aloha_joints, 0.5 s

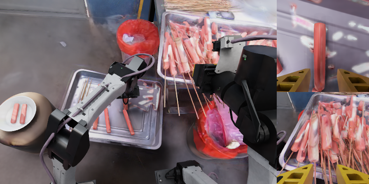R joints 0 65 109 -76 3 2, 247 -238 636, 86 -5 -52, -6 -100 0, 27. L joints -39 117 105 -64 -9 -37, 363 -35 315, 28 -3 -96, -3 -100 2, 31. Camera -3 4 996, 47 -12 -87, -14 -99 6
[-0.687, 2.043, 1.826, -1.119, -0.149, -0.641, 0.33, 0.003, 1.128, 1.905, -1.319, 0.059, 0.037, 0.28]

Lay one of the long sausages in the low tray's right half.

[-0.678, 2.086, 1.708, -0.995, -0.145, -0.623, 0.34, 0.003, 1.128, 1.905, -1.319, 0.059, 0.037, 0.29]
